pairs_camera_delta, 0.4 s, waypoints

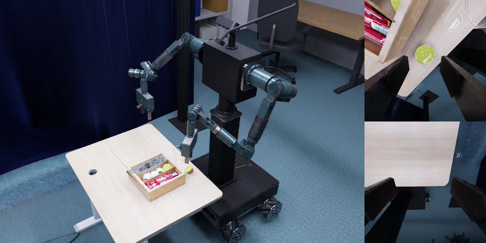R -229 -44 2086, 0 83 56, -55 -47 69, 79. L 34 202 1814, -5 82 57, 31 -53 79, 47. Camera 1300, 0 -83 -56

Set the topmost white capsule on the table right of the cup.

R: position x=+0 y=+0 z=+0 grip=+1 | L: position x=-3 y=-2 z=-3 rotation rx=+0.1 ry=-0.2 rz=+0.0 grip=-1
